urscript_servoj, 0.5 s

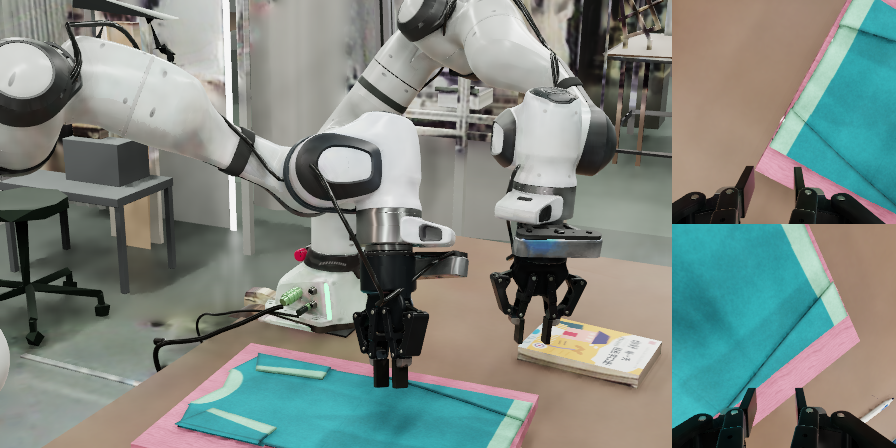R joints -67 -40 112 -102 16 109 -18, 378 -73 211, 20 -34 -92, 84 -42 34, 38. L joints 24 35 -69 -110 33 123 0, 505 152 210, 0 -14 -99, -84 -54 8, 37. Camera 819 -1105 776, -43 85 -30, 89 45 0
servoj([-1.1614, -0.6993, 1.9628, -1.7824, 0.2867, 1.9089, -0.3121]) # right
rq_move(146) # right
servoj([0.4265, 0.6096, -1.1998, -1.9177, 0.5820, 2.1416, -0.0040]) # left
rq_move(147) # left

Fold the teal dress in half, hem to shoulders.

servoj([-1.3961, -0.6210, 2.0989, -1.7738, 0.4086, 2.0195, -0.7018]) # right
servoj([0.3984, 0.6662, -1.1954, -1.9029, 0.6511, 2.1399, 0.1687]) # left
rq_move(146) # left
